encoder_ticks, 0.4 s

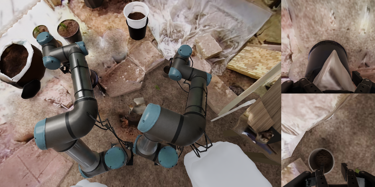R joints 68 -75 105 239 -83 -109, 574 -210 69, 5 11 -99, -100 6 -4, 43. L joints 108 -65 76 -93 -98 -204, 564 434 152, -10 -18 -98, 68 -73 7, 88. Camera 80 -3 1160, 29 1 -96, -1 -100 -1
2816,1197,3244,4770,1104,808,43,3279,1310,2916,992,928,-271,88

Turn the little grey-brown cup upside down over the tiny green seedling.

2816,1197,3244,4770,1104,808,44,3275,1302,2845,1044,955,-280,88
